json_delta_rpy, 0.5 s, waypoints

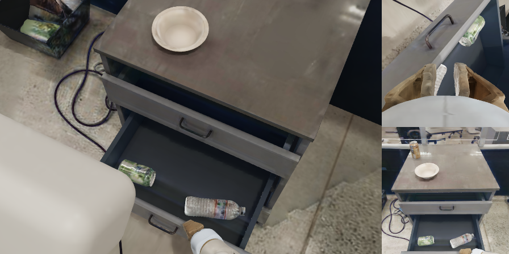R 323 -118 -322, 35 62 -70, 44 55 71, 25. Camera 43 -254 917, 42 19 -89, 42 -91 0

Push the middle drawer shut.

{"arm": {"position": {"x": -42.3, "y": 2.1, "z": -54.1}, "rotation": {"roll": 1.1, "pitch": -6.3, "yaw": 2.6}, "grip": 0.03}}
